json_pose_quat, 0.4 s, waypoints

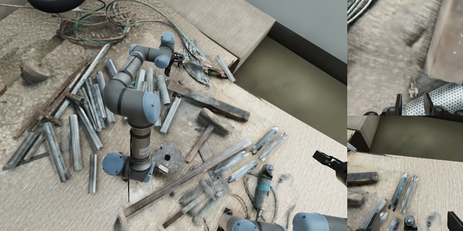R 373 -421 545, 52 1 -86, -1 -100 -1, 87. L 672 386 83, -10 -3 -99, -95 -30 11, 32. Camera 52 37 1258, 29 14 -95, 45 -90 0
{"right": {"position": [0.373, -0.421, 0.545], "rotation": [0.004, -0.964, 0.005, -0.267], "gripper": 0.087}, "left": {"position": [0.672, 0.386, 0.083], "rotation": [0.042, 0.805, -0.591, -0.033], "gripper": 0.032}}

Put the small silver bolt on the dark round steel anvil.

{"left": {"position": [0.662, 0.388, 0.016], "rotation": [0.022, 0.829, -0.555, -0.066]}}
